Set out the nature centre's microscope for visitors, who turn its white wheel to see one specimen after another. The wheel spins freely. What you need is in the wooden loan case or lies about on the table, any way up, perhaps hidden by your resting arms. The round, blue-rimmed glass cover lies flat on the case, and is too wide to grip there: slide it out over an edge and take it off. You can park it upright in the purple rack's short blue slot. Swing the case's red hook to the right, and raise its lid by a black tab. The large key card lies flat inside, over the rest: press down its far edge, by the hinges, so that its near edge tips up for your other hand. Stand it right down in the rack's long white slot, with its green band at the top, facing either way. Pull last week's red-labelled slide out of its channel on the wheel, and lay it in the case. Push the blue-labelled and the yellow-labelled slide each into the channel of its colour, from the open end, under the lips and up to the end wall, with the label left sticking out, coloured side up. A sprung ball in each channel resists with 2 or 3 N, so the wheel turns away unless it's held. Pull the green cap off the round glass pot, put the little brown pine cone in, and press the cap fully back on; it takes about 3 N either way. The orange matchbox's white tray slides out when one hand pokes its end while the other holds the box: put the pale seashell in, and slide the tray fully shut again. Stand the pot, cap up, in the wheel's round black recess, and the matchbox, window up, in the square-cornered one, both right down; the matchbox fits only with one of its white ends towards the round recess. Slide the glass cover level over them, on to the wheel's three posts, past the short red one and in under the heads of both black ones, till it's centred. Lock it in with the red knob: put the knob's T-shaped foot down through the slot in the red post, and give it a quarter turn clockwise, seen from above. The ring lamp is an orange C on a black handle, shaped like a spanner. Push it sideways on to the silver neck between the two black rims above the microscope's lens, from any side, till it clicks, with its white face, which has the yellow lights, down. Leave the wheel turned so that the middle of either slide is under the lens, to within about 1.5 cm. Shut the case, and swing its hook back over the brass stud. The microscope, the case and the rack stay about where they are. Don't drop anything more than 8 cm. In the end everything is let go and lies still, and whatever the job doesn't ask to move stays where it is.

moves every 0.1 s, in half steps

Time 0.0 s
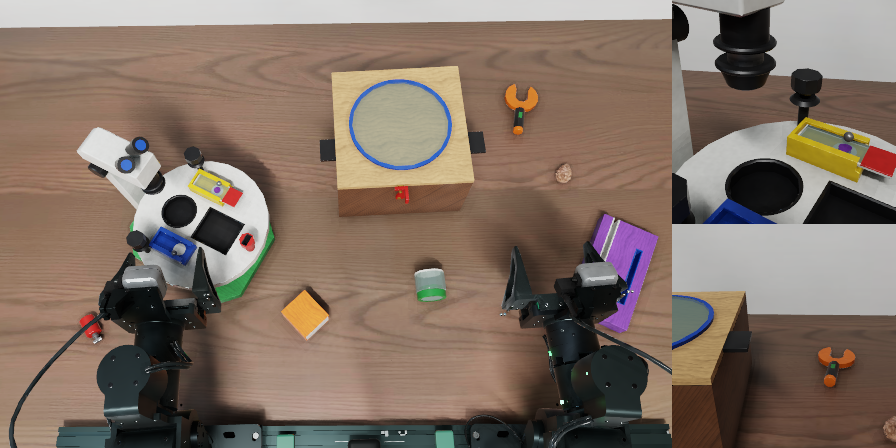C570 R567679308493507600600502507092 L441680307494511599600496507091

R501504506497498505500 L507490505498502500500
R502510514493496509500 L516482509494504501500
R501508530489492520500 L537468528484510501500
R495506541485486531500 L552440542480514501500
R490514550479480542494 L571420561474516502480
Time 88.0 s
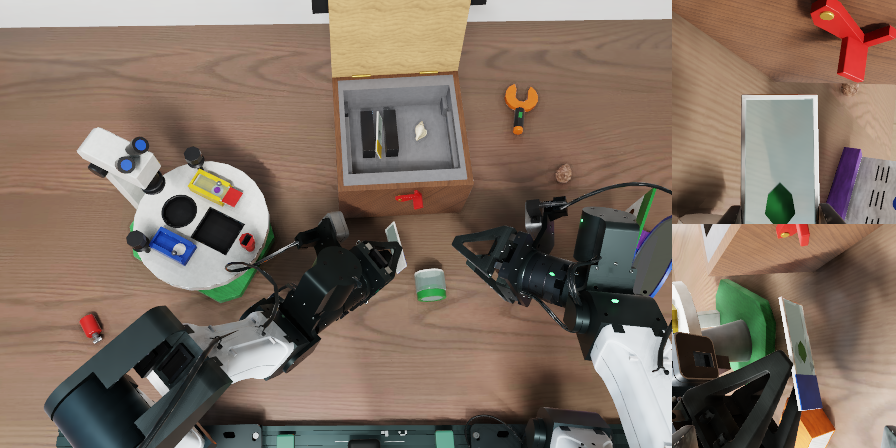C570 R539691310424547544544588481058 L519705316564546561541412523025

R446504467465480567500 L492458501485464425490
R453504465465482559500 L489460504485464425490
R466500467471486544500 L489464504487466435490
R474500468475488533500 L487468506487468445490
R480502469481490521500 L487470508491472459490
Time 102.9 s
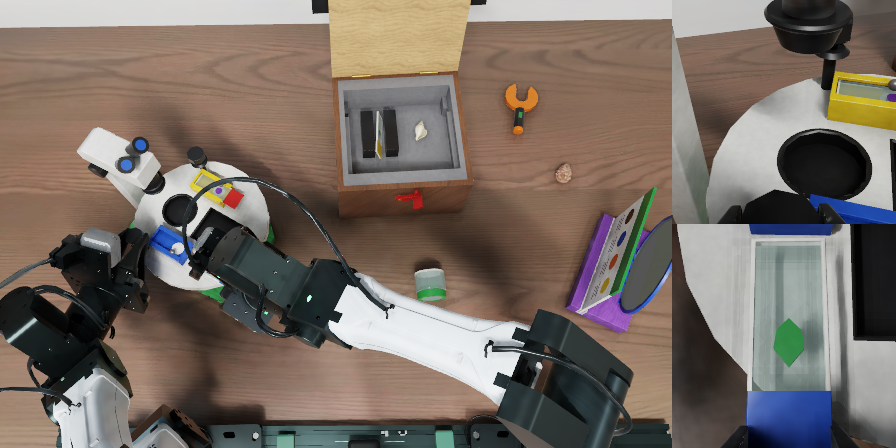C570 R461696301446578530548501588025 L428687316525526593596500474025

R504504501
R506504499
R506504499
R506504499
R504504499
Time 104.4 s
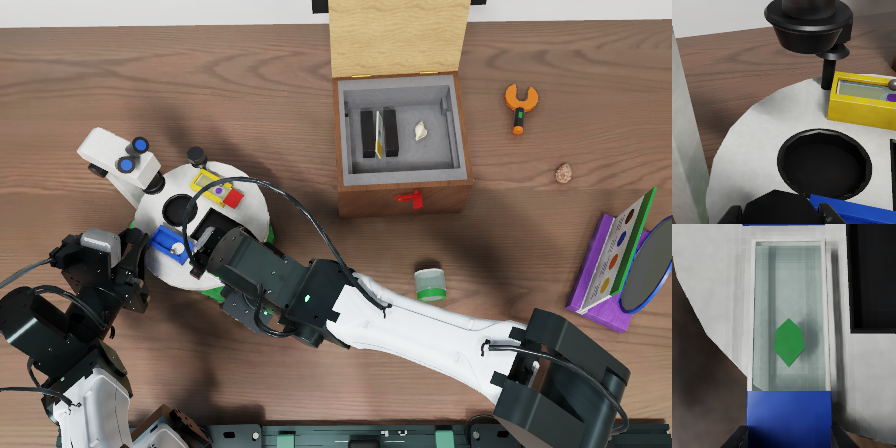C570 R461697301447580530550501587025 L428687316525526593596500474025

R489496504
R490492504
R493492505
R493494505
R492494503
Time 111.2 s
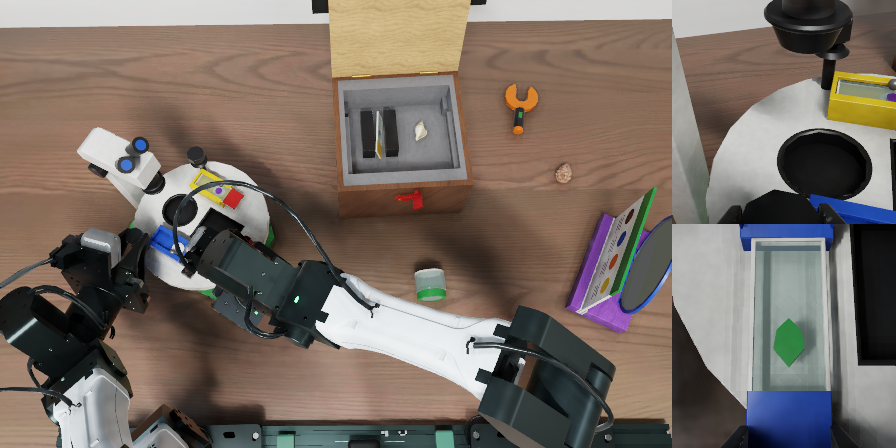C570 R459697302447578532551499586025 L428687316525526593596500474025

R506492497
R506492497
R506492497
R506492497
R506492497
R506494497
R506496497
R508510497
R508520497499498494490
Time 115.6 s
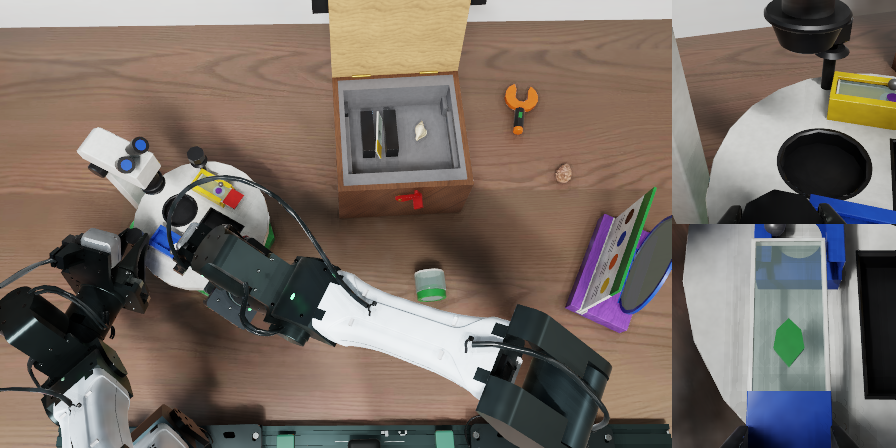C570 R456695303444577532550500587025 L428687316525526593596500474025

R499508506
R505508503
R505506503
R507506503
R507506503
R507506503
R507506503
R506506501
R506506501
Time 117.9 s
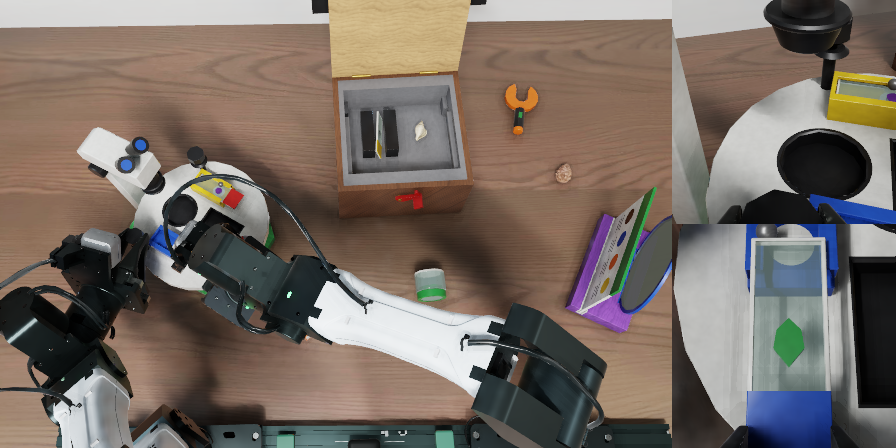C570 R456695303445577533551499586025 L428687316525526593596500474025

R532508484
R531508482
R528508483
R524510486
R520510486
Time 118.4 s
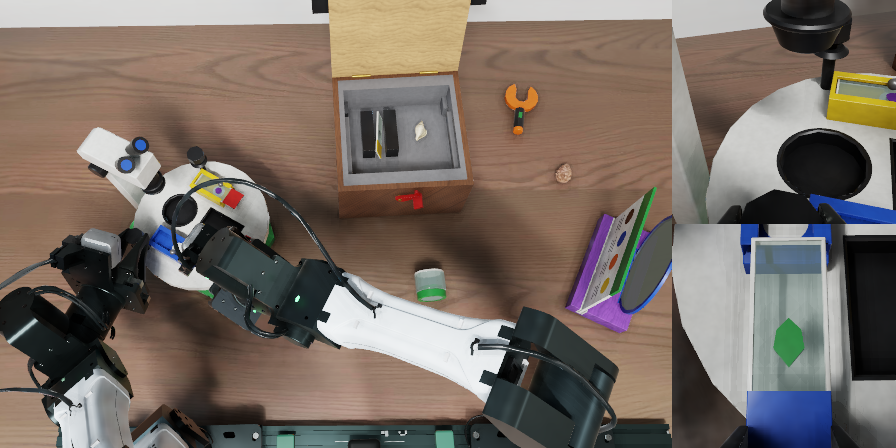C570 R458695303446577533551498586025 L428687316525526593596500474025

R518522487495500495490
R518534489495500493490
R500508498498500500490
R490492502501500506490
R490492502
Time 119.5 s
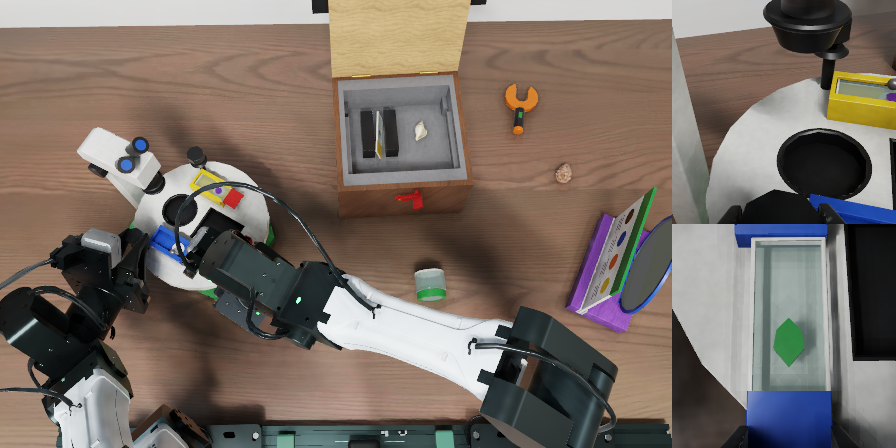C570 R459697302448578533551498586025 L428687316525526593596500474025

R494492499
R496494499
R496494499
R498494498
R498496498
R498496498
R498494498
R498496498
R498496500
R498496500
R498496500
R500496500
R498496500
R500496500
R494476501501500504490
R489458504503500508490
R494456501501500506490
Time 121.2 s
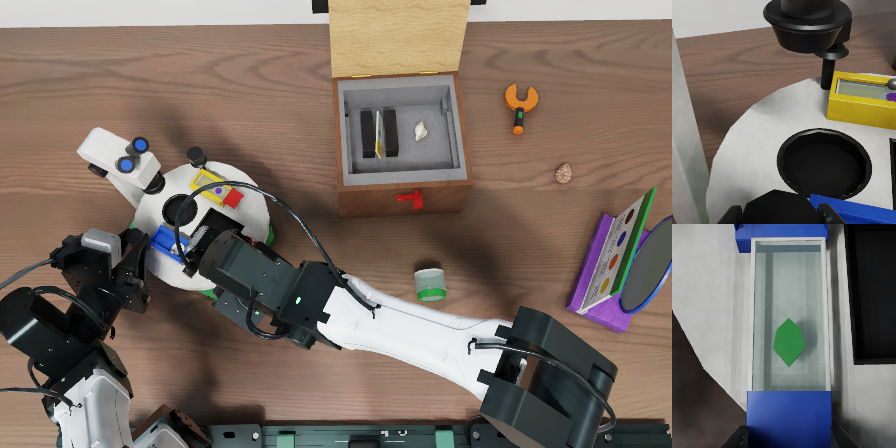C570 R459697302447578533551499586025 L428687316525526593596500474025

R500454500501500504490
R506454499
R508454499502500500490
R502446500
R498442502505500505490
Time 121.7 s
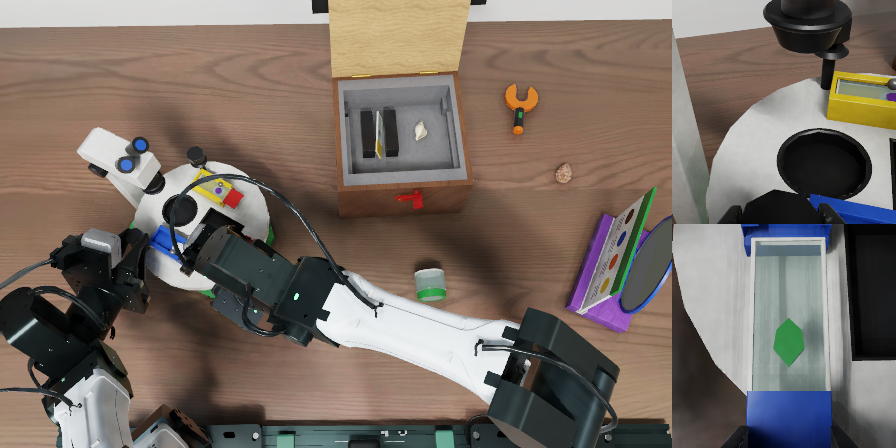C570 R459694302448579532551499586025 L428687316525526593596500474025

R497464505503500504490
R495488507
R504512501499500496490
R511530496499500492490
R513528496499500492490
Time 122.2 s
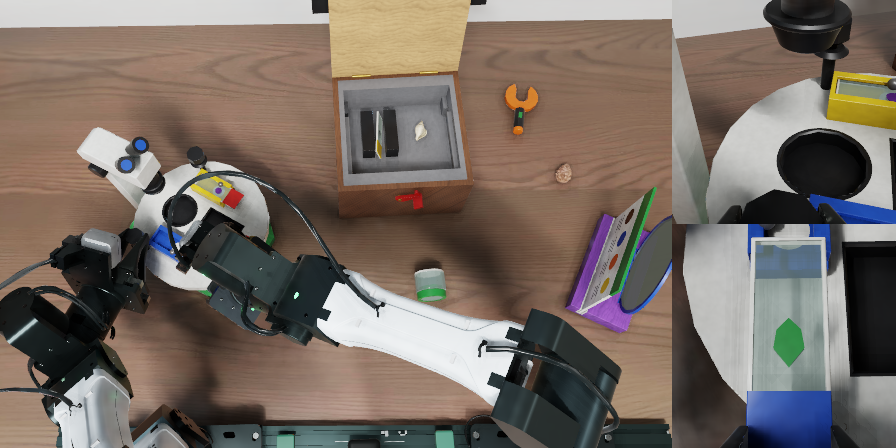C570 R458692302446578532551500586025 L428687316525526593596500474025

R515524495499500492490
R516522497499500492490
R514520498499500492490
R513520496499500492490
R513520496499500492490
R514520498499500492490
R514520498499500492490
R511518496499500494490
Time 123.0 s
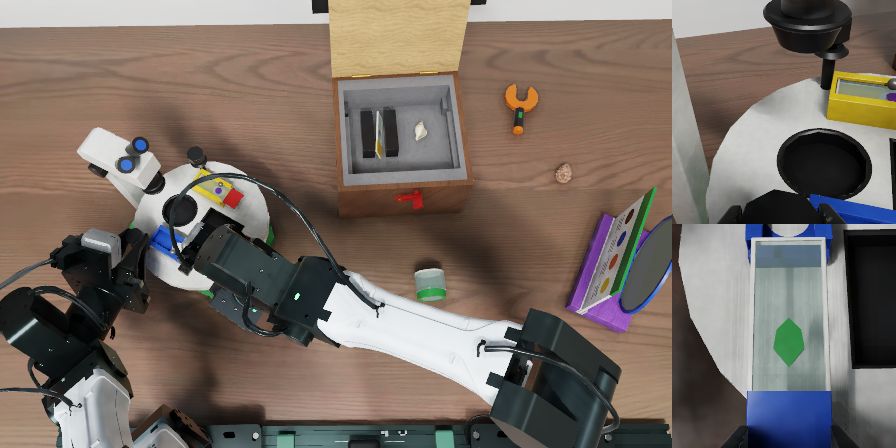C570 R459694302447579532551500586025 L428687316525526593596500474025

R510514496
R508508499
R504504499
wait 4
R498500502
hold
R495500505
R491502506502500502490
R491502506
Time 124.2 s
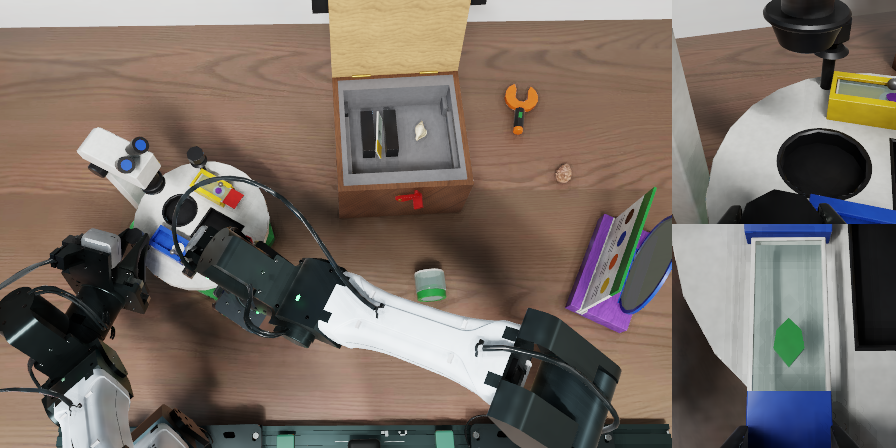C570 R460695301449580531551499586025 L428687316525526593596500474025

R489504508
R491504508
R491504506
R491500506
R491500506
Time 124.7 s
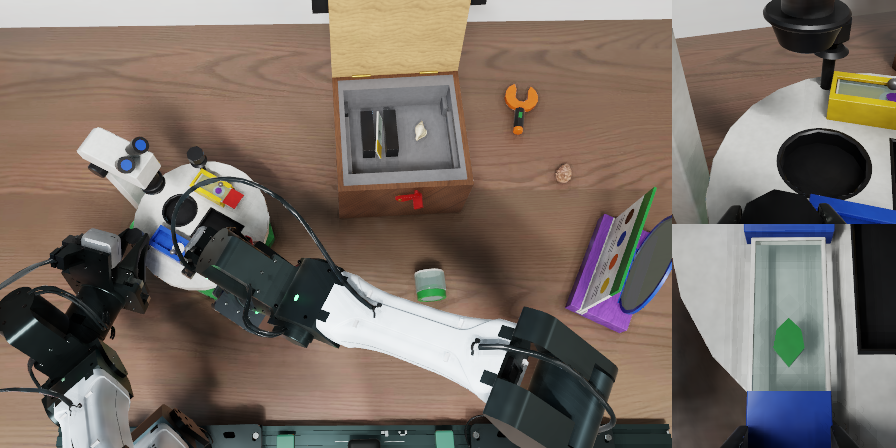C570 R460696301449580531551499586025 L428687316525526593596500474025

R493500505
R493500505
R495498505
R495498505
R495494505
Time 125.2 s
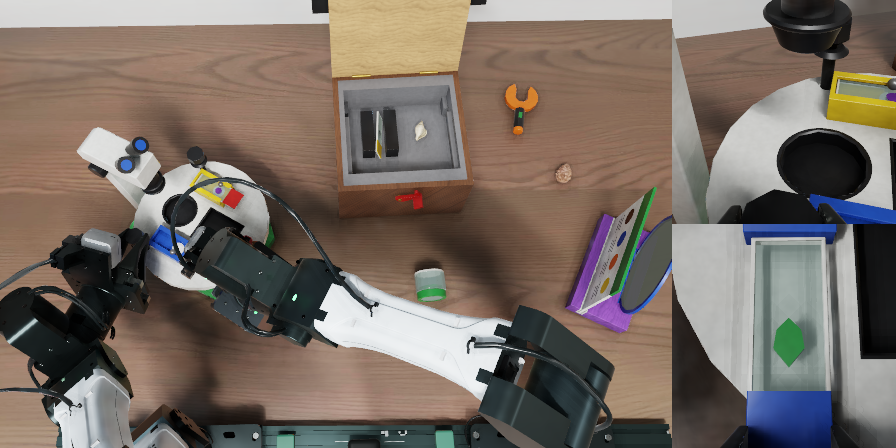C570 R459697302449580531551499586025 L428687316525526593596500474025

R496494503
R496492503
R496492503
R496492503
R496492503
R496492503
R496494501
hold
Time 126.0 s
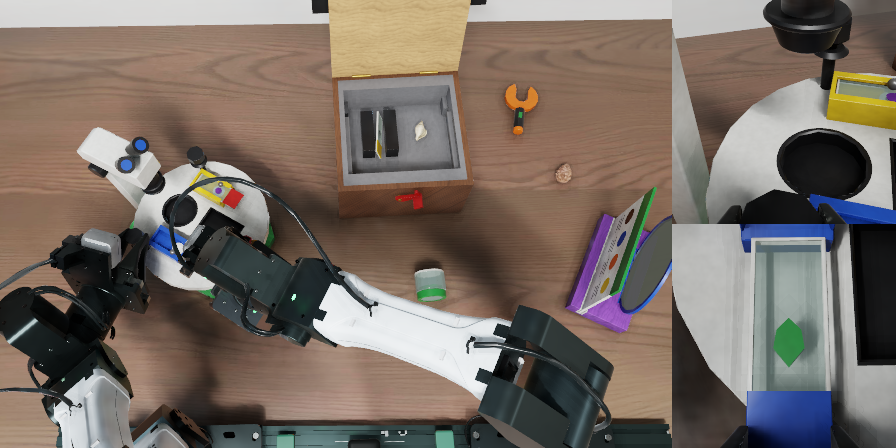C570 R459697302448580532551499586025 L428687316525526593596500474025

hold
R500492500500500502490
R500488500
R500486500
R500486500
R502492500
R506502497
R506502497
R506502497
R508502497
R508502497
R508502497
R506502497
R508504497
R506502497
R506504497
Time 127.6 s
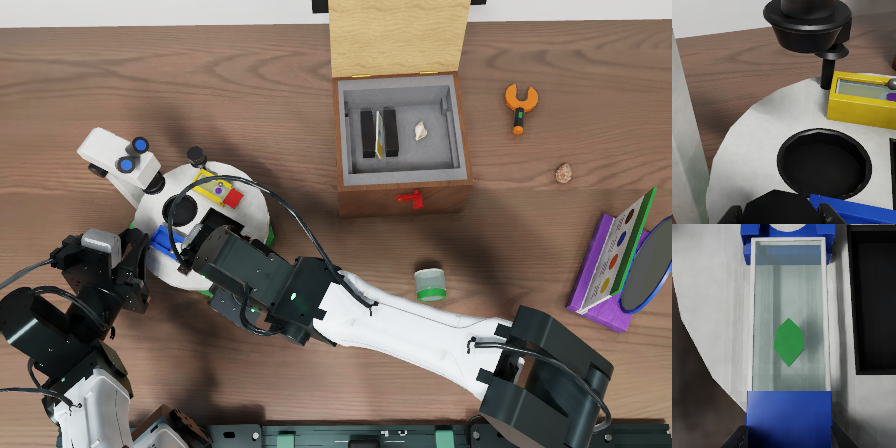C570 R458696302448579532551499586025 L428687316525526593596500474025

R506502497
R504500497
R502496498
R502494498
R502496500
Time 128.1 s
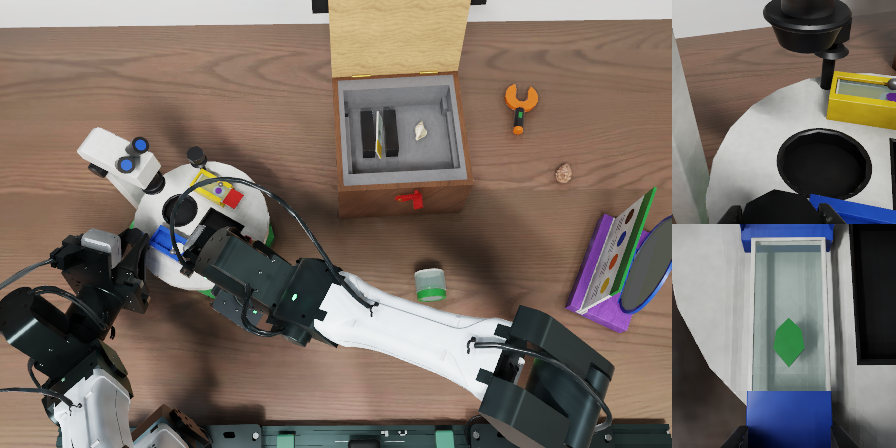C570 R459696302448579532551499586025 L428687316525526593596500474025

R500494500
R500496500
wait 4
R498500500
hold
R496502501
R494506501
R494508501
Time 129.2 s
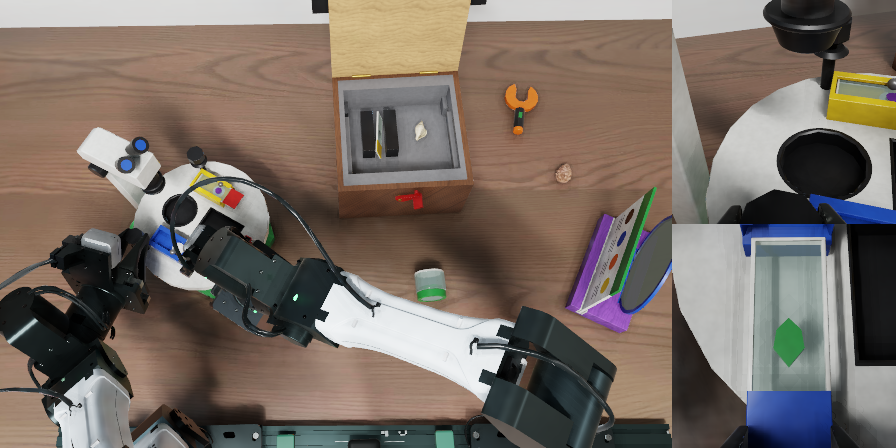C570 R459696302448579532551499586025 L428687316525526593596500474025

R494510501
R496508501
R498504500
R498506500
R496504501
R498504500
R498504500
R496504501
R496504501
R496504501
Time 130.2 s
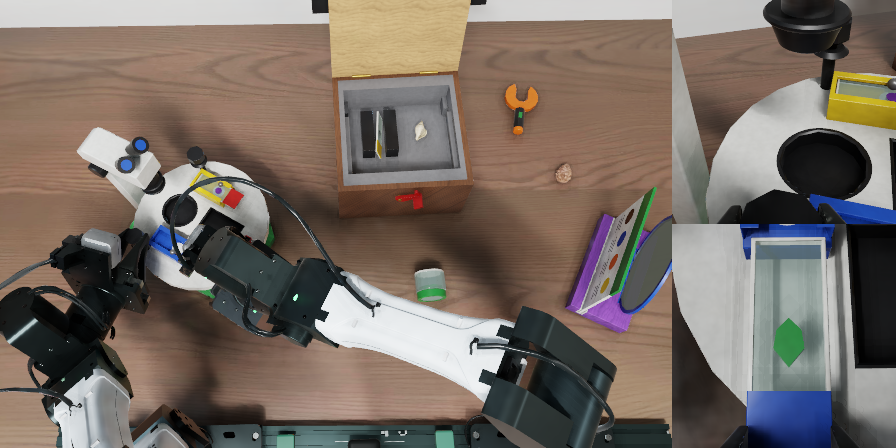C570 R459696302448579532551499586025 L428687316525526593596500474025

R494502501
R494502501
R494502501
R494502501
R496506501
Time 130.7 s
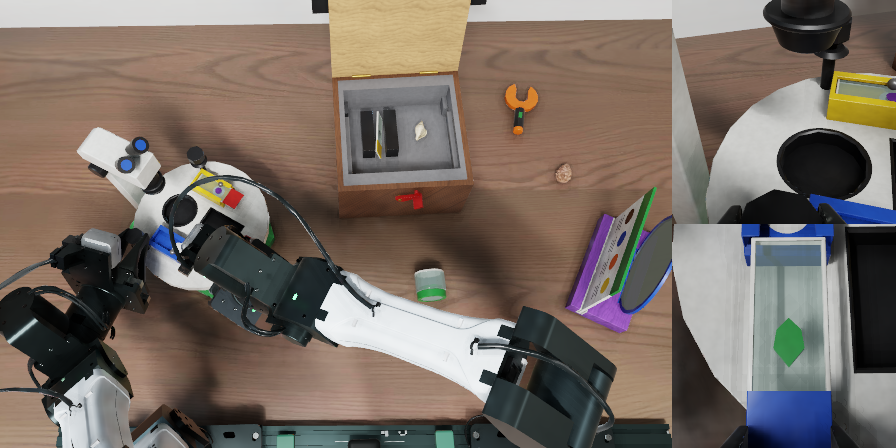C570 R458695302447579532551499586025 L428687316525526593596500474025

R498508500
R500506500
R500504500
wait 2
R498502500
R496502503
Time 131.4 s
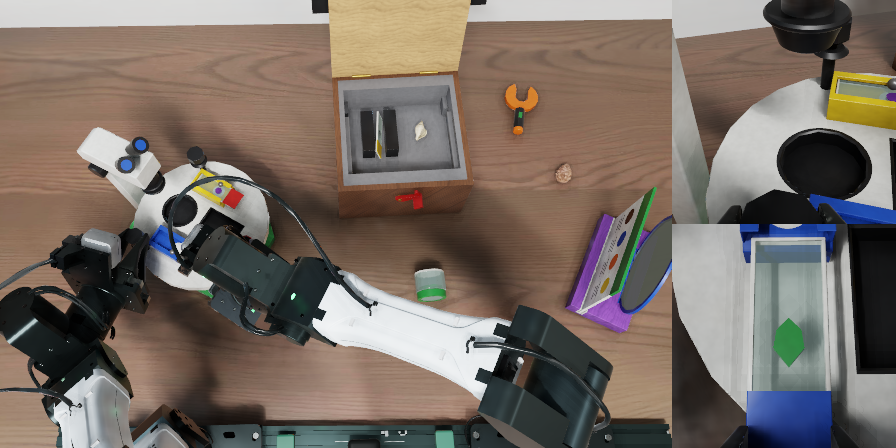C570 R458696302448579532551499586025 L428687316525526593596500474025

R491502506500500502490
R489498508502502502490
R489500508
R491500506
R494500503
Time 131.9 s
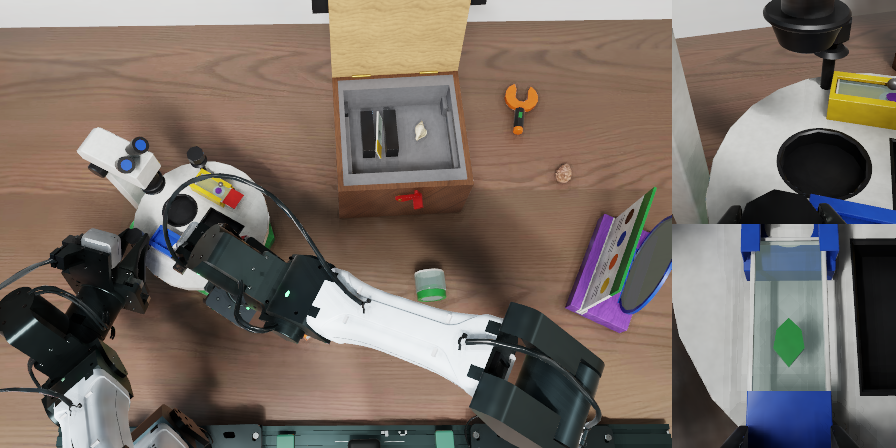C570 R456696303447579532551499586025 L428687316525526593596500474025

hold
hold
hold
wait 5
R499500504
R495498505500500502490
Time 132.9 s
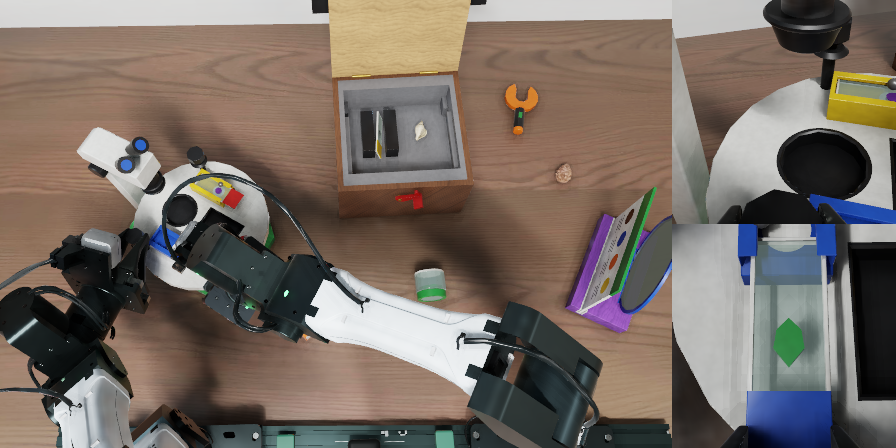C570 R456696304447579533551498586025 L428687316525526593596500474025

R488496510
R480492512501500504490
R476490516
R475488521501500506490
R473488523
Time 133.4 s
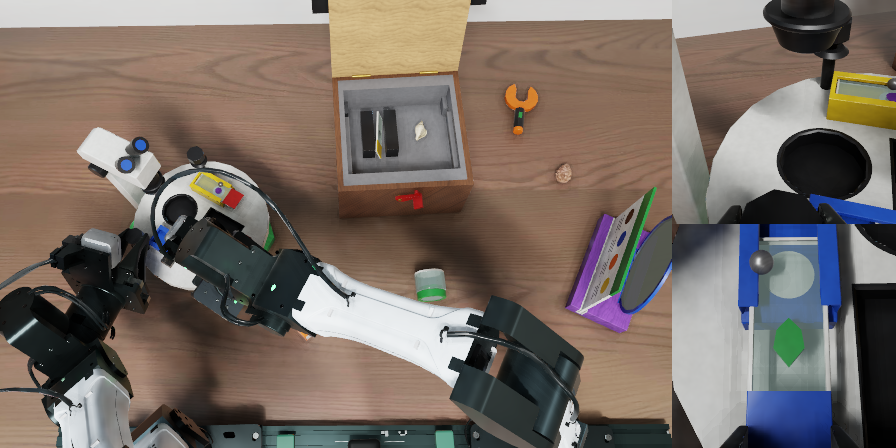C570 R452696306447578533552499586025 L428687316525526593596500474025

R471488521
R471486521
R473486521
R477486520
R481486518501498506490
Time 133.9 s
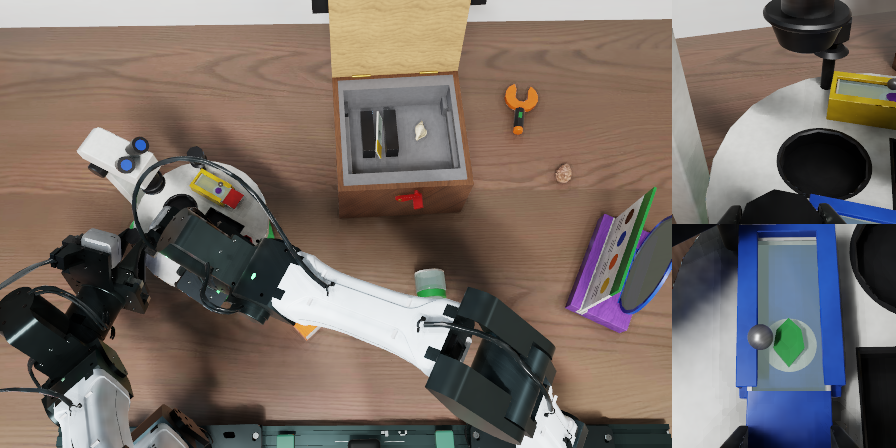C570 R447696309447578533552499586025 L428687316525526593596500474025

R482486513503498506490
R479486510503498506490
R480486512503498506490
R482486511503498508490
R482486511503498508490
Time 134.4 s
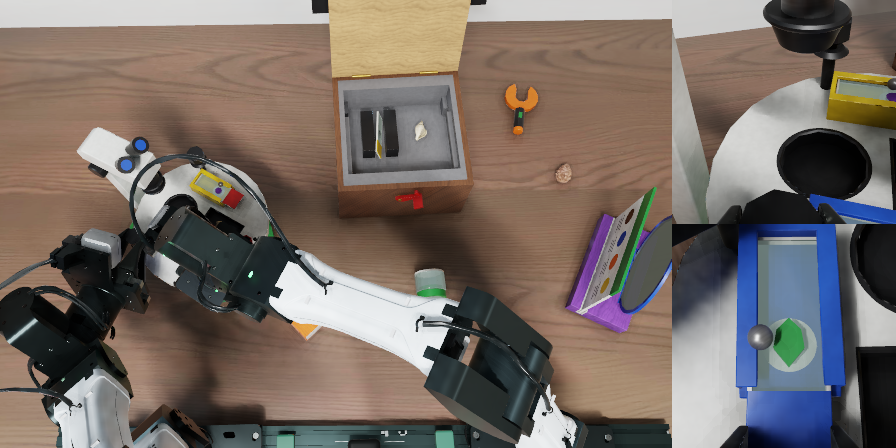C570 R447696309448579533552498586025 L428687316525526593596500474025

R482488511503498508490
R482488511503498508490
R482486511503498508490
R482486511503498508490
R482486511503498508490
R482486511503498508490
R482486511503498508490
R482486511503498508490
R482486511503498508490
R482486511503498508490
R482486511503498508490
R482486511503498508490
R482486511503498508490
R481486509503498508490
R482486511503498508490
R487484508503498508514
R494482503503498508500
R502472500503498508512
R521470490
R535442504500494500500
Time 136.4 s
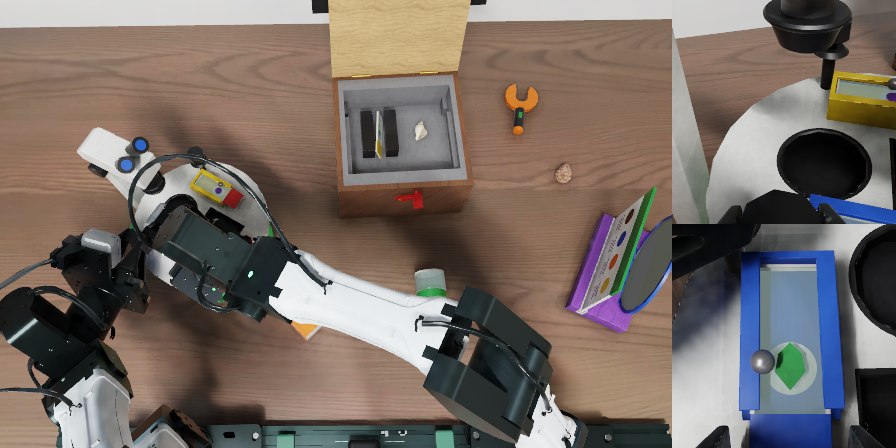C570 R446695309447577534552499585037 L428687316525526593596500474025

R550412520500492498500
R560398540497488496500
R562390554500486498500
R565412562500488498506
R560440553495488495506
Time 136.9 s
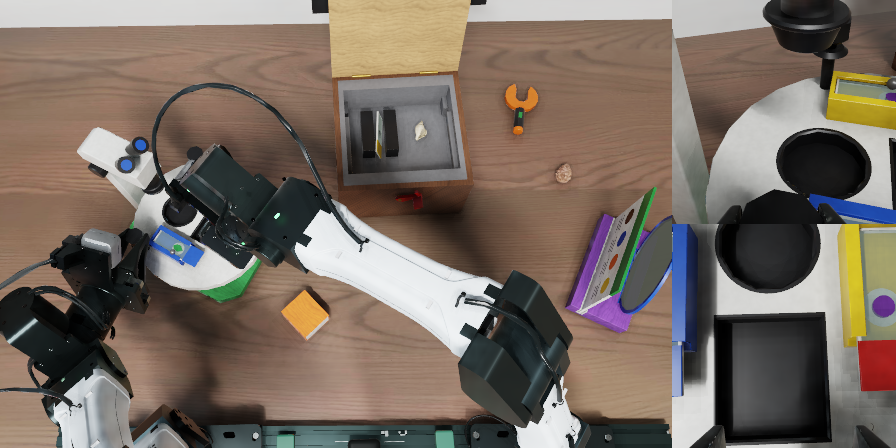C570 R460686320456585530552497585042 L428688316525526593596500474025

R544462541495490497500
R529478538496492499500
R518504523493494497500
R512516512491494495500
R506512501491494497500
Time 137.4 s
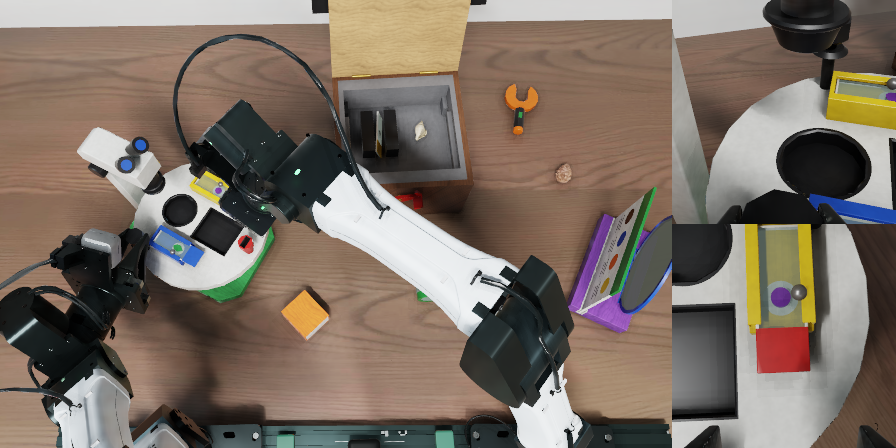C570 R466683328459586529553497584043 L428688316525526593596500474025

R501502496494492501500
R501498494496492503500
R501498494496492503500
R503498493496494501500
R503498493496494501500
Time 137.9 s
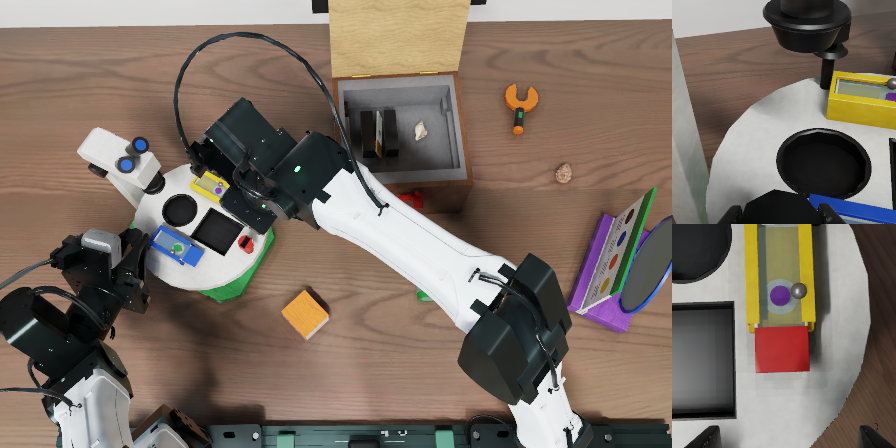C570 R466683328458587528552498585043 L428688316525526593596500474025

R501498494496494501500
R499498496
R500496498
hold
hold
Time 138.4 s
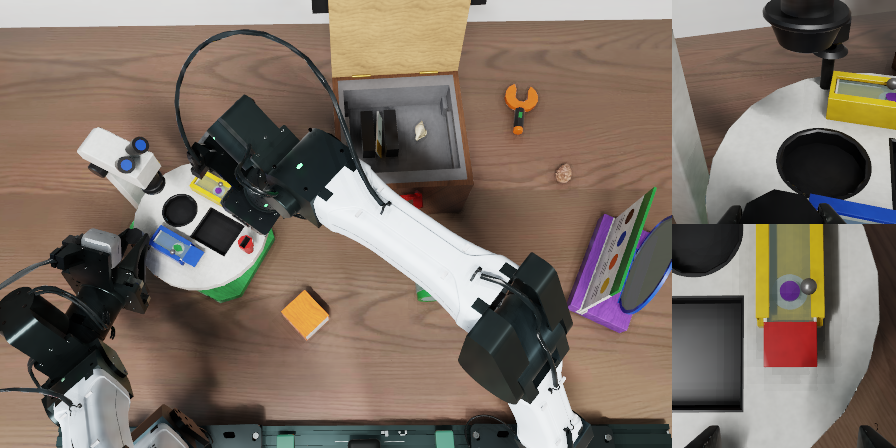C570 R466683327457587525550500586043 L428688316525526593596500474025

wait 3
R494508503
R489516508
R472536513
R454552518500498502500
R465572510498498498500
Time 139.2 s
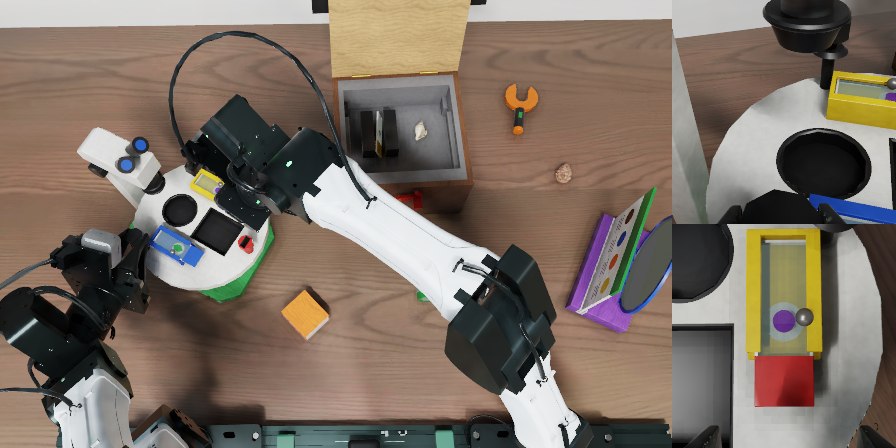C570 R462688331457586526550500586043 L428688316525526593596500474025

R483582497495498495500
R494566489495498495500
R501562484495498493500
R499540492497500496500
R496522499500500500500
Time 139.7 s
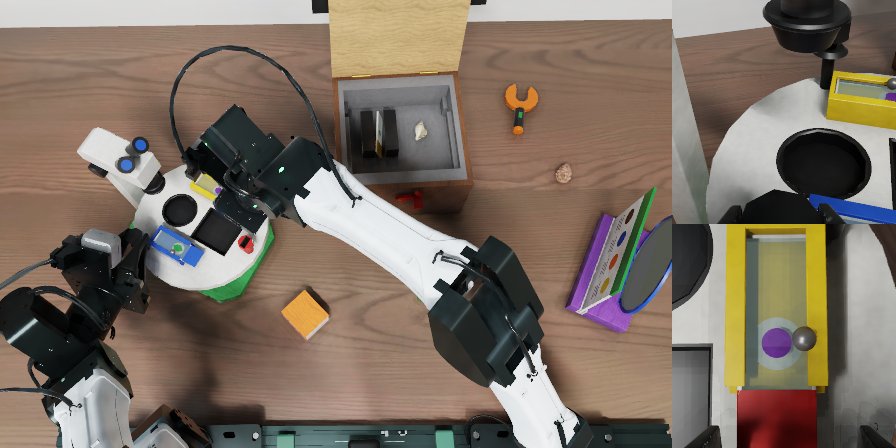C570 R460694332456586526550499586043 L428688316525526593596500474025

R498516498
R499518494
R500520490
R498520490
R500520490
R500520490
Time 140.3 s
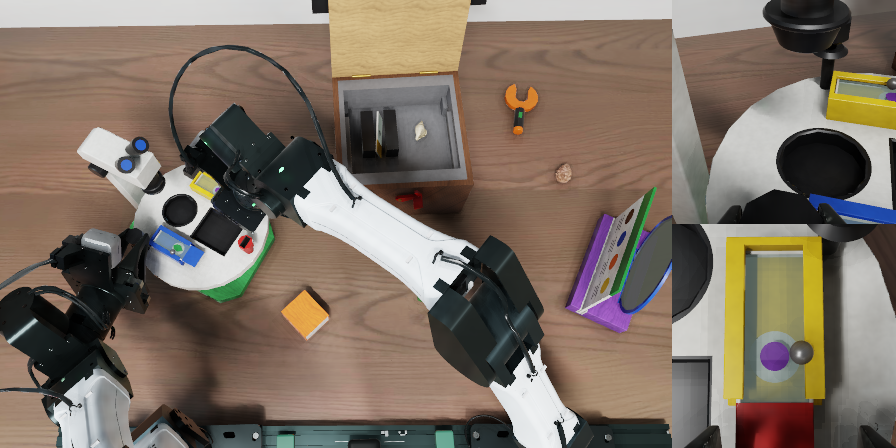C570 R460694333455585527550499586043 L428688316525526593596500474025

R503520491
R503516493
R501510496
R499506496
hold
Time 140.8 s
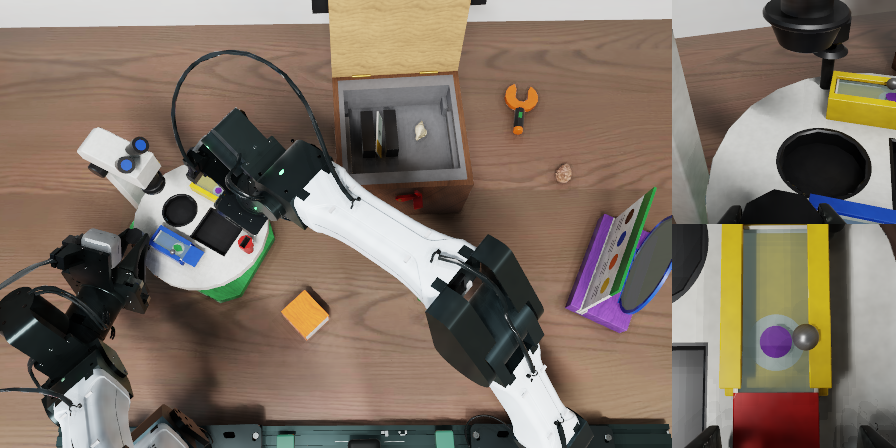C570 R460696332456586526550500586043 L428688316525526593596500474025

hold
hold
R498500498500500500460
R498500498500500500460
R500500502500502500476
R500500502502500500476
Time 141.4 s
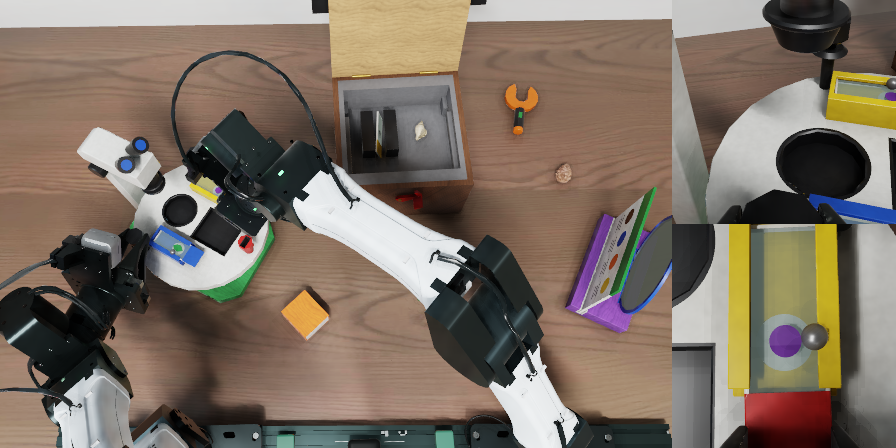C570 R460696332456586525550501586025 L428688316525526593596500474024

R500500502500500500476
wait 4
R509488505502502502490
R517478507
R532480499
R540480487
R555480478
R564482473
R563482475
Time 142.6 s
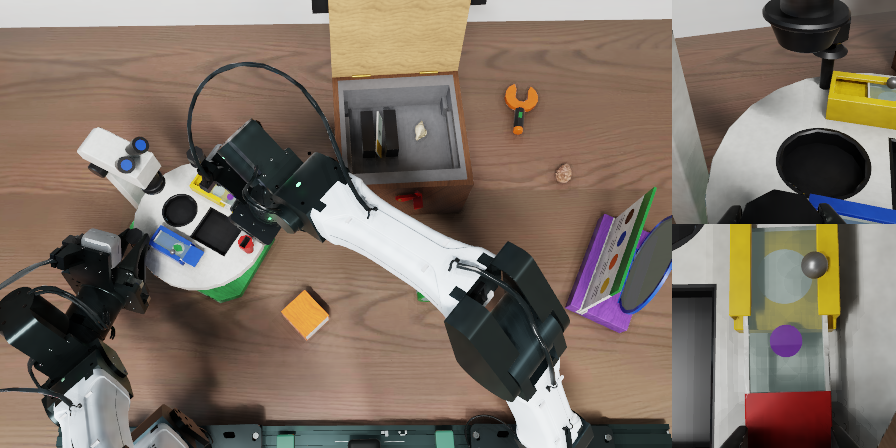C570 R465696329455586526550500586025 L428688316525526593596500474024

R561482475
R555482478
R552482481
R534490484
R522496484500500500490
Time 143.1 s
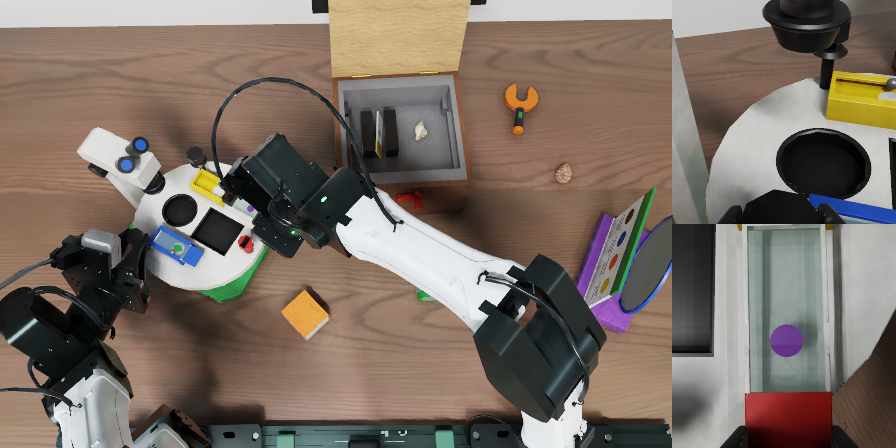C570 R472697324456586526550500586025 L428688316525526593596500474024

R516494487
R516494489
R517494491
R517494491
R517494491
R517494493
R511490496
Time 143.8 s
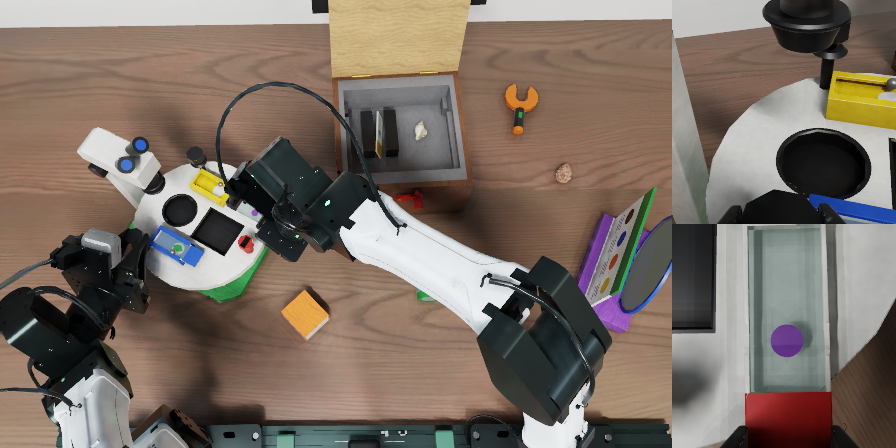C570 R474698323457587525550500587025 L428688316525526593596500474024

R504486499
R502484502
R500484502
R498484502
R499486504
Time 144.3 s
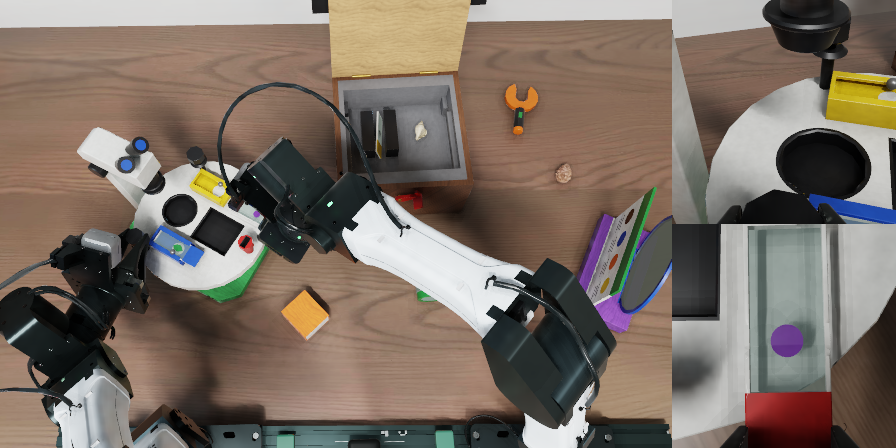C570 R475697322457587525550500587025 L428688316525526593596500474024

R499492504
R498496502
R498496502
R498496502
R498496502
R498496502
R498496502
R498496502
R498496502
R498496502
R498498502
R511490514502506500490
R525484526502512500490
R553456558505532503490
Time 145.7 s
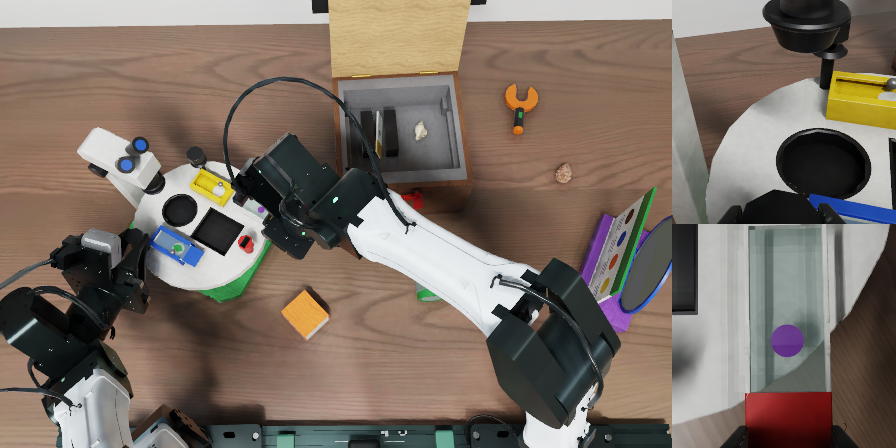C570 R476697324458587525551500586025 L428688316525526593596500474024

R573428585510548508490
R595424601510564508490
R607434603509574507490
R608476595503578504490
R604508588498578500490
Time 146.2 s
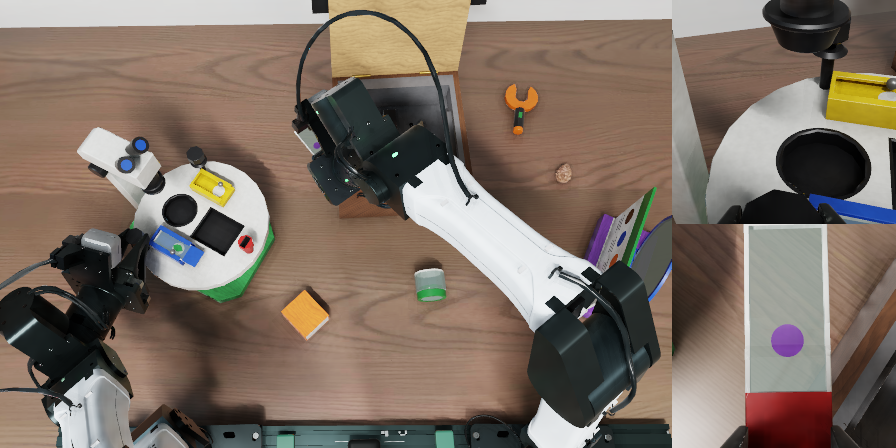C570 R497685343469584545582500557025 L428688316525526593596500474024

R602526584498578500490
R600536584500580500490
R595556579498576498490
R588572574496572499490
R563580548495552497490
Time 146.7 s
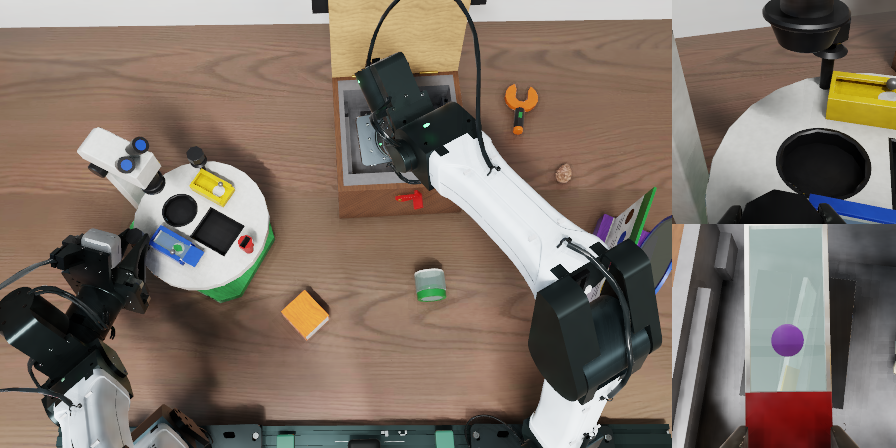C570 R516690357491584554599501515025 L428688316525526593596500474024

R539580526495534497490
R517574507495518497490
R513584496491510493490
R513582494490508492490
R511574494490506492490
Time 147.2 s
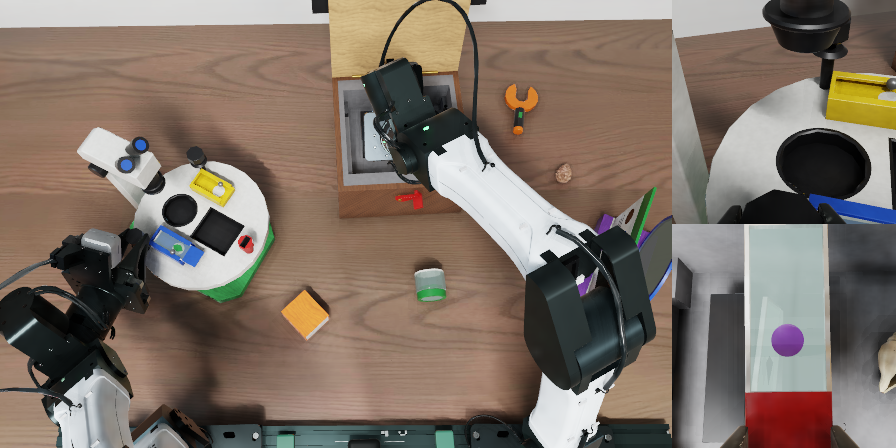C570 R518695360493582557600504506025 L428688316525526593596500474024

R511564494490506492490
R511558494490506492490
R511556494490506492490
R511556492490506492490
R511556492490504492490
R511556492490504492490
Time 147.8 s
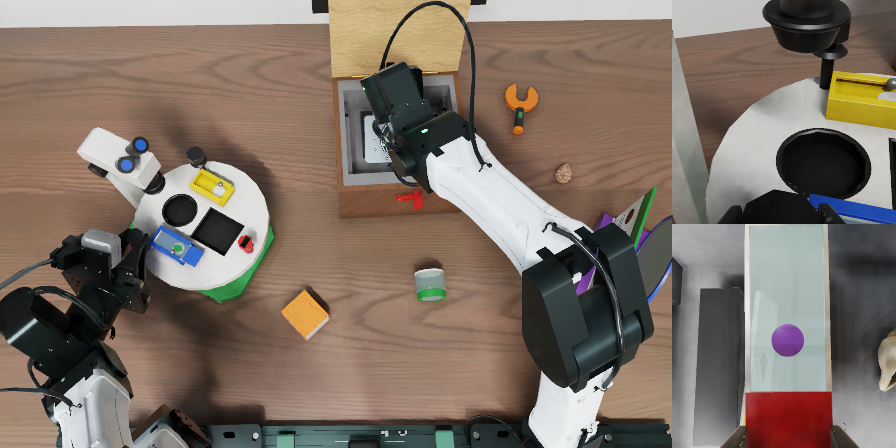C570 R518697360494582557600503505025 L428688316525526593596500474024

R509546492491504493490
R504524497495502495490
R502506500
hold
hold
